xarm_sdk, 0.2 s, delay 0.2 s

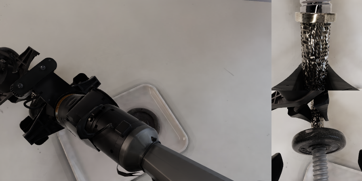R 330 174 118, 38 52 -76, 80 -60 0, 99. L 392 256 52, 21 -34 -92, 79 -49 36, 23. Camera 92 -18 647, 48 5 -88, 11 -99 0
right.set_servo_cartesian([329.8, 174.3, 118.0, -179.7, -40.6, 53.3])
right.set_gripper_position(846)
left.set_servo_cartesian([392.4, 255.8, 51.8, 158.3, 9.3, 54.5])
left.set_gripper_position(193)

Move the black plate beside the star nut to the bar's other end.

right.set_servo_cartesian([338.3, 188.2, 93.3, -179.6, -40.3, 53.2])
right.set_gripper_position(848)
left.set_servo_cartesian([392.3, 255.7, 52.0, 158.3, 9.4, 54.5])
left.set_gripper_position(0)
